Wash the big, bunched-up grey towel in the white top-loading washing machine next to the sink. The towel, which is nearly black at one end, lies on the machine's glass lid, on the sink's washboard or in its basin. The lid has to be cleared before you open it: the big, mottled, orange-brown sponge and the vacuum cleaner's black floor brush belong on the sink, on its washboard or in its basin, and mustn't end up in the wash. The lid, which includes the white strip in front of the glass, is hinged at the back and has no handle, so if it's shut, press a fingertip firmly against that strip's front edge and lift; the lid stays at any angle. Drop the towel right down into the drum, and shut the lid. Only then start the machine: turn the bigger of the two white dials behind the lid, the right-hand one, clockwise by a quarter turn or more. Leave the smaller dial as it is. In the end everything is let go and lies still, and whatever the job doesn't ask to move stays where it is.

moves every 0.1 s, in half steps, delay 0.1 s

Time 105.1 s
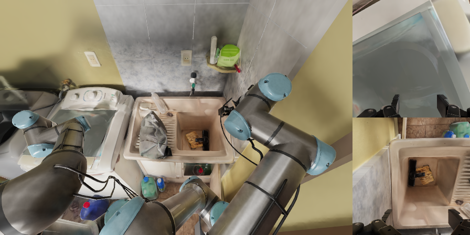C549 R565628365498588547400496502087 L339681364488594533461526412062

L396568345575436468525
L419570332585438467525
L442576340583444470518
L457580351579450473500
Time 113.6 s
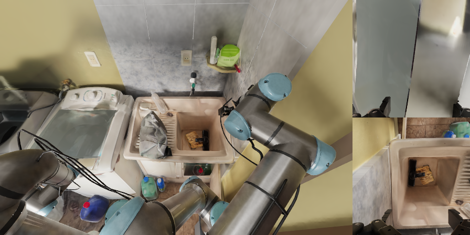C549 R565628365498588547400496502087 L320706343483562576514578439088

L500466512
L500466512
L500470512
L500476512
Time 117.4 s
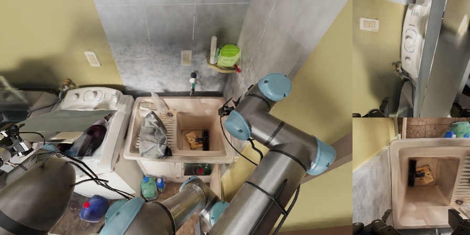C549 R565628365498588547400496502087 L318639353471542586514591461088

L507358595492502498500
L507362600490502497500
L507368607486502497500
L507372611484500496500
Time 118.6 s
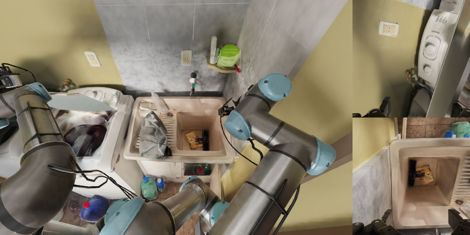C549 R565628365498588547400496502087 L319598392474555579518583448088

L507434604
L507440600
L505454574
L504466550
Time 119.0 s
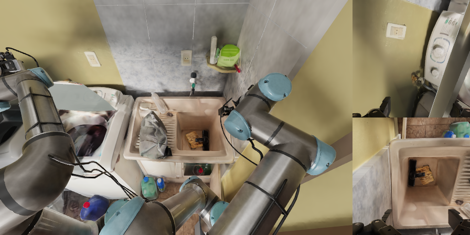C549 R565628365498588547400496502087 L319590405474556578518583447088

L504478530
L503484515
L503488506
L504492502
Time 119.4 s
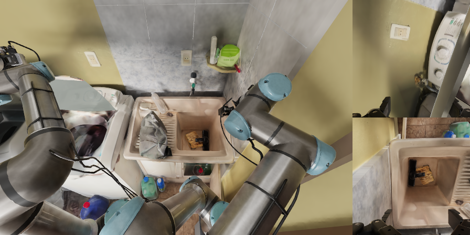C549 R565628365498588547400496502087 L319588410474556578518583447088

L503496499
L504498497
L504498497
L504498484
L507498470
L512498429
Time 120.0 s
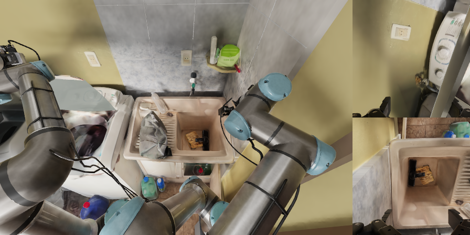C549 R565628365498588547400496502087 L319587410474556579518583447088

L517500391
L522510361495496497500
L529514344493494496500
L543532348483488489500
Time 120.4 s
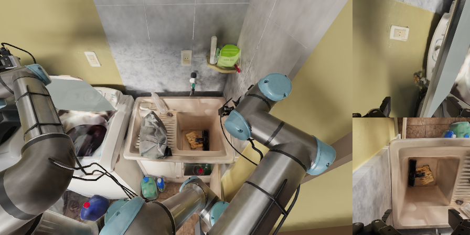C549 R565628365498588547400496502087 L321586400474556579518583447087

L555546359476484485500
L573568380463474475500
L585586400453466469500
L601604421442460464500
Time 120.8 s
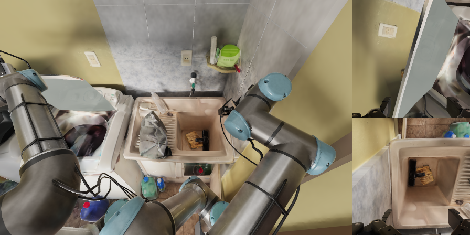C549 R565628365498588547400496502087 L327590383472564572526577442087

L609616435434454459500
L618624444431452455500
L624626449430450452500
L628630454434448450500
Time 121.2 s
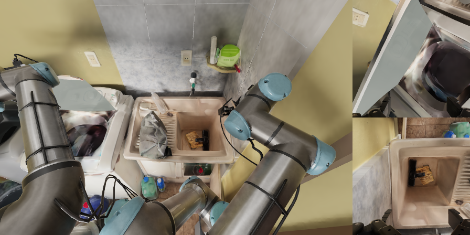C549 R565628365498588547400496502087 L340603376475584548549554432087

L632634459435448448500
L637642463440448444500
L641646468443446441500
L647650474448446437500
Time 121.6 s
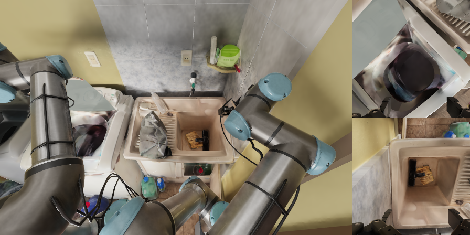C549 R565628365498588547400496502087 L355619372488597520572522434087

L651654478452444435500
L654660482456446435500
L655660485459446434500
L653660488463450434500
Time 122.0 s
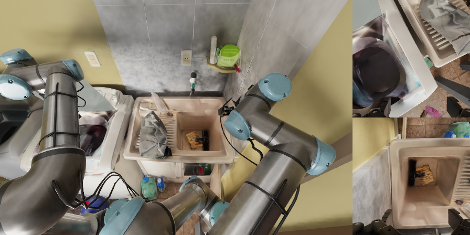C549 R565628365498588547400496502087 L373637370512599500587490451087

L649658491468452434500
L645656493471458436500
L642654496475460438500
L638650498479466438500
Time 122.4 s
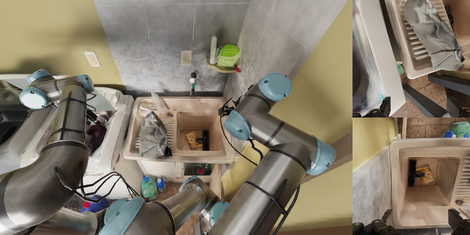C549 R565628365498588547400496502087 L391655370539592492588460472087

L637648500481468439500
L634646501485472439500
L632644502487474440500
L624636502490476444500
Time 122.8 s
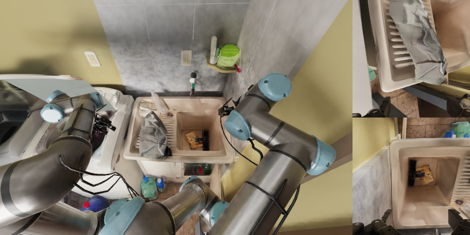C549 R565628365498588547400496502087 L407673371562578492577438487087

L618630501492478448500
L596606500493482459500
L574584498495486468500
L549554495495490479500
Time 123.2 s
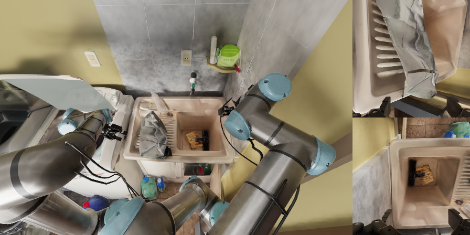C549 R565628365498588547400496502087 L421688372577563496563423496087

L529534493496494486500
L516520493498496492500
L508512493
L507508492
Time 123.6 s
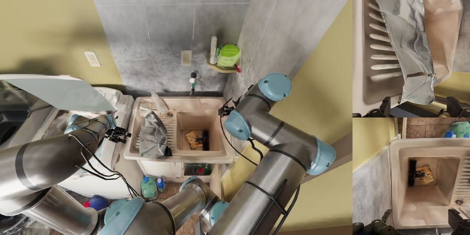C549 R565628365498588547400496502087 L426693372582558498558418498087

L504506493
L502504492
L501502494
hold
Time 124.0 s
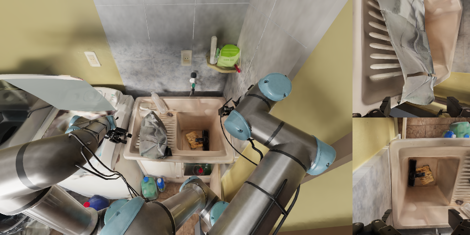C549 R565628365498588547400496502087 L426693372582557498557418499087

hold
hold
hold
hold
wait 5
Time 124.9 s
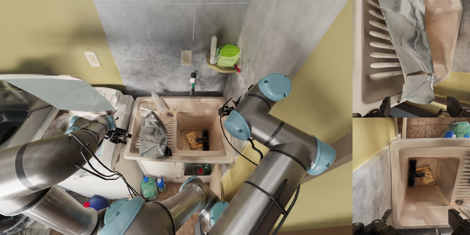C549 R565628365498588547400496502087 L426693371582557498557418499087

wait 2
L507508499502502501500
L513514498504504500500
L531532494513510501500
L547548489521516500500
L564562487525520500500
L574570486530522500500
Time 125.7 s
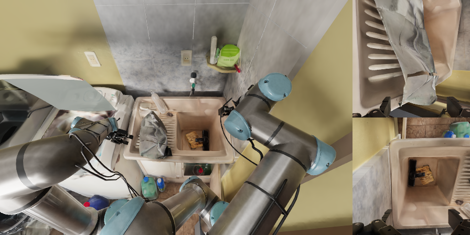C549 R565628365498588547400496502087 L429696371582557498557418493087

L578568486525518500500
L577564488519514499500
L569554490512508500500
L563546494505506498500
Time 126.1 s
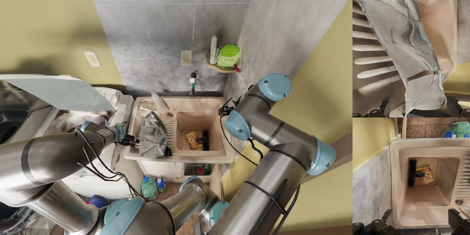C549 R565628365498588547400496502087 L438704370582558498556420480087

L549536495
L539528496
L525518496500500500460
L515512497500500500460
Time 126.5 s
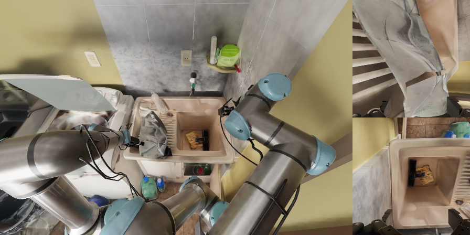C549 R565628365498588547400496502087 L444708369582558498556420477087

L508508498500500500460
L505504498
L504504497500500500460
L504502497500500500460
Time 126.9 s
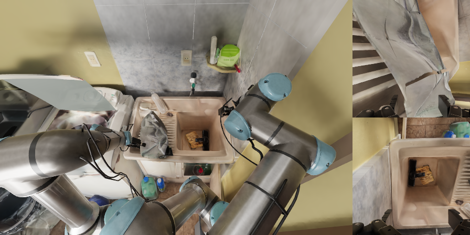C549 R565628365498588547400496502087 L445709369582558498556420477059

L503502499500500500460
L501502498500500500460
L500502500500500500460
L500500500498500499466
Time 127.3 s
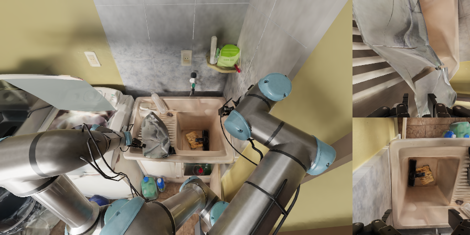C549 R565628365498588547400496502087 L445710369582558498556420477028

L500500500500500500479
L500500500500500500484
L500498500500500500484
L499498502500500500484
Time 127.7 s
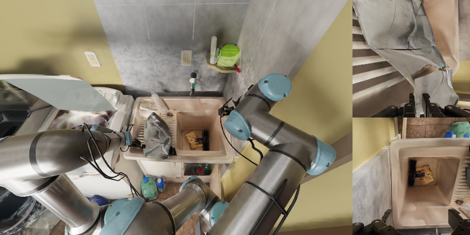C549 R565628365498588547400496502087 L446710369582558498556420477016

hold
hold
hold
hold
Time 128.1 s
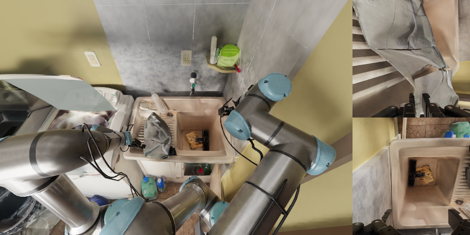C549 R565628365498588547400496502087 L446710369582558498556420478016

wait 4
L500492500
L499482502
L498458504
L496434507
L496412511501500503490
L496394516500500504490
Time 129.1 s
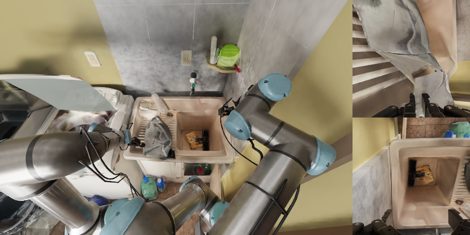C549 R565628365498588547400496502087 L445705369582558498556420477014

L495378522500502512486
L496364528501504519486
L497348539503508531487
L495334545505510541490
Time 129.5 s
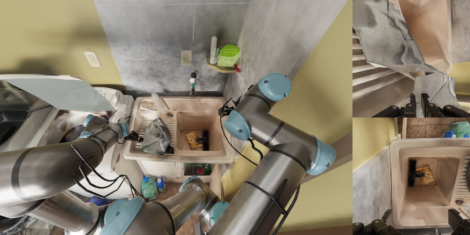C549 R565628365498588547400496502087 L445691372579561497559423477013

L494328549508516548490
L492324548512522552490
L488324542516532554490
L487324536519540556490
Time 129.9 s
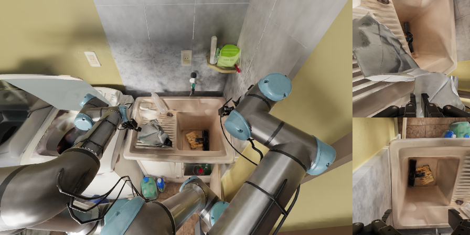C549 R565628365498588547400496502087 L444672378566575495571436470013

L484326530521550557490
L481328526524558556489
L479334522525564557491
L476338519525568557491
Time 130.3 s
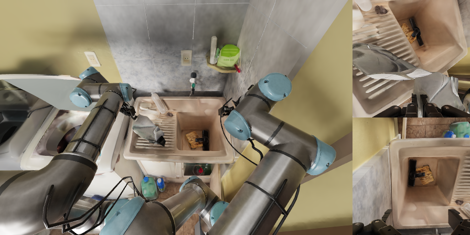C549 R565628365498588547400496502087 L442651382545589491576457451009

L472348514523570558491
L466356511521570562491
L462366507518570562491
L457376504515570563491
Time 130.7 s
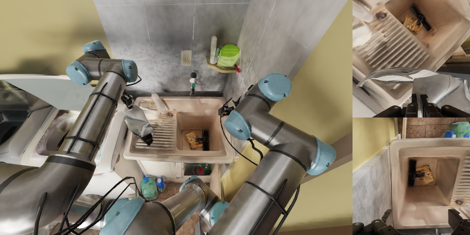C549 R565628365498588547400496502087 L438632384519598491566480428009

L452384501512568566491
L448392499509568567491
L446398495508568568491
L444402494508566568491
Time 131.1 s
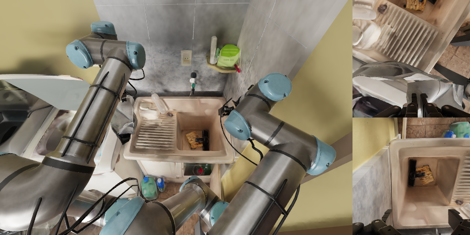C549 R565628365498588547400496502087 L433619384490599495545500411009

L442408493505566569491
L440410492505566569491
L441416490504562568491
L443422491505560566491
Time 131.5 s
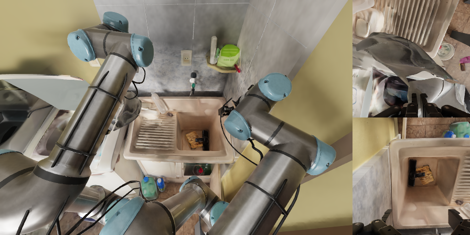C549 R565628365498588547400496502087 L426607383462592504517512402009

L454438493502548554491
L464452494501538544491
L477468496501526528491
L488482498501516519491
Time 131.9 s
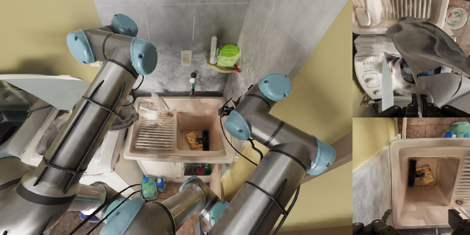C549 R565628365498588547400496502087 L420599382444581516493514401009

L494490499501508510491
L497496501500504504491
hold
hold
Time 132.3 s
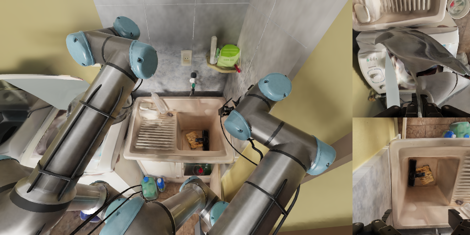C549 R565628365498588547400496502087 L418597382440578519487514402009

hold
hold
hold
hold
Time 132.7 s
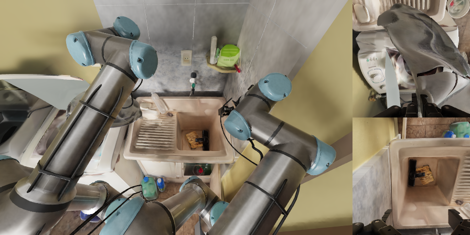C549 R565628365498588547400496502087 L418597382440578519487514402009

hold
hold
hold
hold
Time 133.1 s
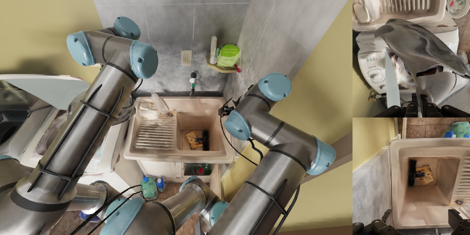C549 R565628365498588547400496502087 L418598382440578519487514402009

hold
hold
hold
hold
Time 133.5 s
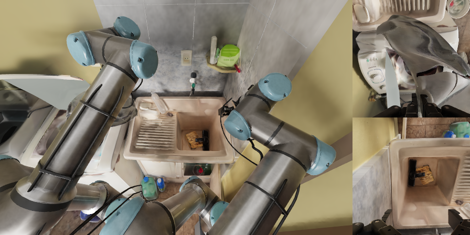C549 R565628365498588547400496502087 L418598382440578519487514402009

hold
hold
hold
hold
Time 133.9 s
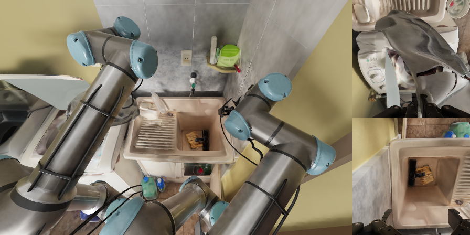C549 R565628365498588547400496502087 L418598382440578519487514402009

hold
hold
hold
hold
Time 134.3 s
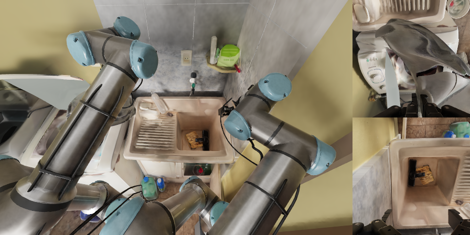C549 R565628365498588547400496502087 L418598382440578519487514402009

hold
hold
hold
hold
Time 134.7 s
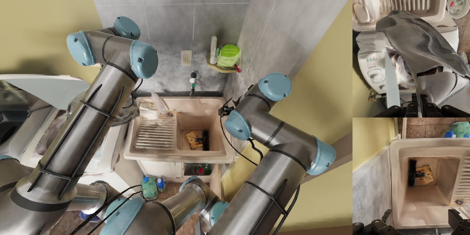C549 R565628365498588547400496502087 L418598382440578519487514402009

hold
hold
hold
hold
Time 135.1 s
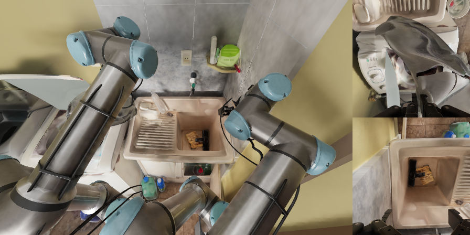C549 R565628365498588547400496502087 L418597382440578519487514402009

hold
hold
hold
hold
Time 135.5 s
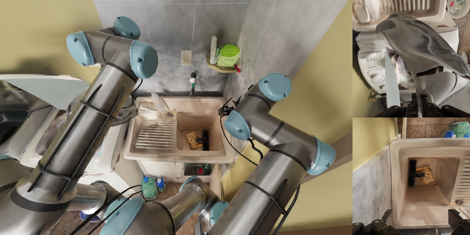C549 R565628365498588547400496502087 L418598382440578519487514402009

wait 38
L486502497500506500491
L471504495500510500491
L429508488500526500491
L392510481502538501491
L359514475502550501491
L336516471502558501491
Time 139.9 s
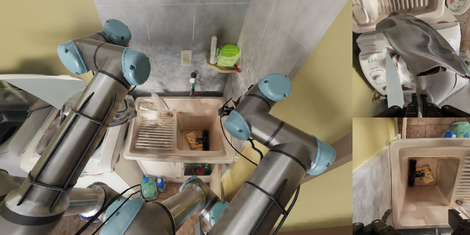C549 R565628365498588547400496502087 L411599381442578524478514403009

L322518470502562501491
L315518471502562501491
L310518475501560503491
L308518479503558504491
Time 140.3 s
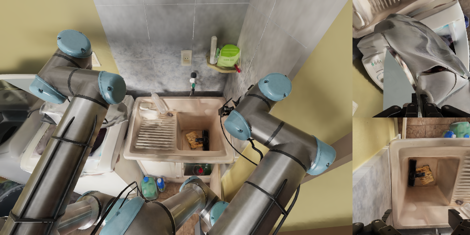C549 R565628365498588547400496502087 L391601378451579537455514412009

L305518486503554504491
L302520494503550504491
L302524503503544504491
L301526509503540504491
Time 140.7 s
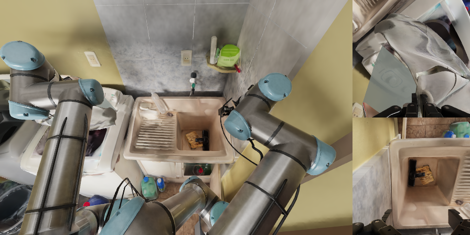C549 R565628365498588547400496502087 L368604377460579548436514424009

L300526515504536502491
L298526519502532501491
L300530522502530501491
L302532523502528501491
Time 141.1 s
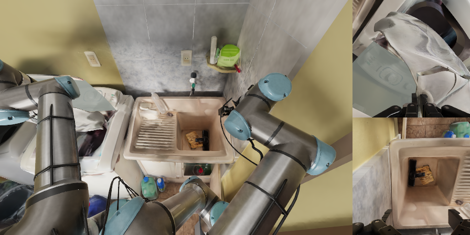C549 R565628365498588547400496502087 L345607379468578554425514435009

L319544526502526501491
L332556526502524501491
L358572527500520500491
L380586527500516500491
